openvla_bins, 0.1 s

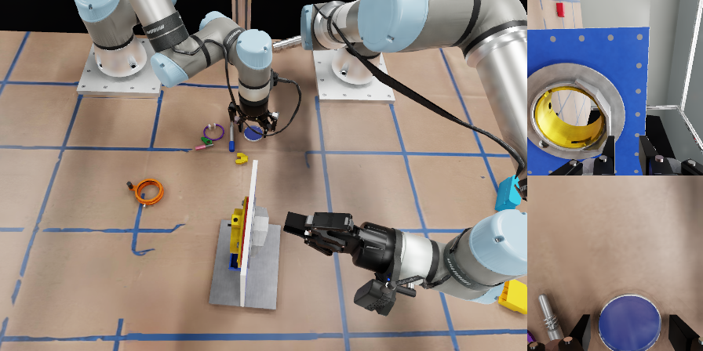R -30 -129 995, -4 48 88, 97 23 -9, 68. L 46 79 568, -96 -27 10, 5 -51 -86, 23. Camera 814, 6 -49 -87

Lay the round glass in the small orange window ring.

128 128 128 128 128 128 186 128 128 128 128 128 128 64
